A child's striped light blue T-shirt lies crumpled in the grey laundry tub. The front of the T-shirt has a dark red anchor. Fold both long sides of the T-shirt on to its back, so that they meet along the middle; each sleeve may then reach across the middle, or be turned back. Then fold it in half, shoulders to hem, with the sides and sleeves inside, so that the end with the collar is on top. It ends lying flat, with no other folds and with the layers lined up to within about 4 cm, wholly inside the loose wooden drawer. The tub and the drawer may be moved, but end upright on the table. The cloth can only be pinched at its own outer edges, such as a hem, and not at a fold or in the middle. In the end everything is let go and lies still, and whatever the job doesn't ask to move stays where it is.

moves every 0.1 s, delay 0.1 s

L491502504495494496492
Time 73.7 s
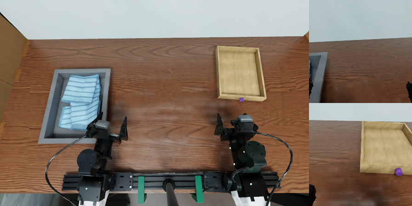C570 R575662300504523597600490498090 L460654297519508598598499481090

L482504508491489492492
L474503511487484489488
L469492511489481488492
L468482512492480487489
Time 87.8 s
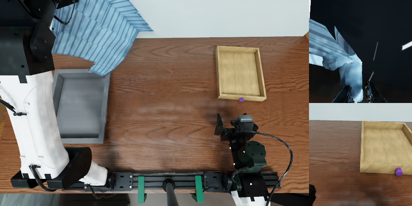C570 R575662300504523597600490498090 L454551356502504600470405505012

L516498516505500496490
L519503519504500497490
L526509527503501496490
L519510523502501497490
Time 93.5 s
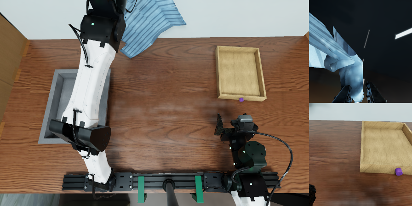C570 R575662300504523597600490498090 L482568384512494599461408499012

L508494463503502496490
L510502464504500497490
L509515468504497498490
L507523476501497499490
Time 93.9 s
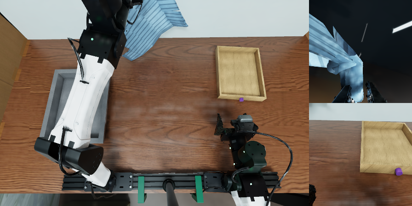C570 R575662300504523597600490498090 L486566372516488598459409495012

L506523474499497500490
L505520469499497500490
L503513472499497500490
L504511469
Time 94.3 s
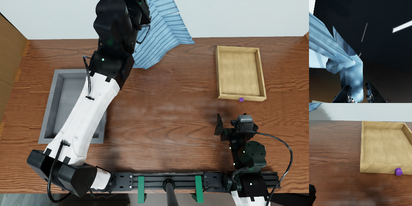C570 R575662300504523597600490498090 L491574363516488598459409496012

L505516467
L504518473
L505520473497500501490
L504523470495501502490
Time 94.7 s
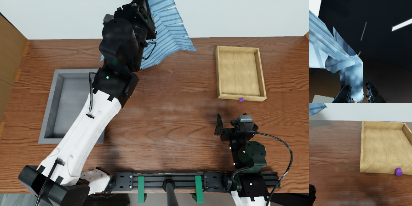C570 R575662300504523597600490498090 L494577353516487598458409495012

L504520473496502502490
L506521471497503502490
L507527469497503502490
L508529472497503502490
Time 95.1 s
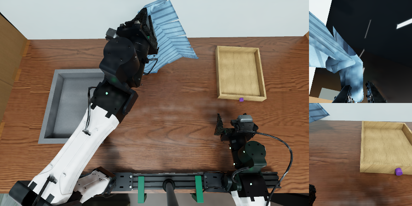C570 R575662300504523597600490498090 L496581344520490597460409499012

L508528471496504503490
L507528469495505503490
L506526472495505503490
L507529471495506503490
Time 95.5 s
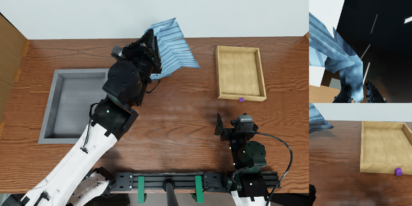C570 R575662300504523597600490498090 L500588334527493596461408505012

L509533470494506504490
L509534473494506504490
L509534473494506504490
L509537472494507505490
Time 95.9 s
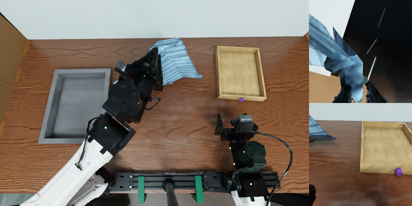C570 R575662300504523597600490498090 L503594324535497594464407511012

L509537472493507505490
L509539472493508506490
L510540471493509506490
L511543470492510507490
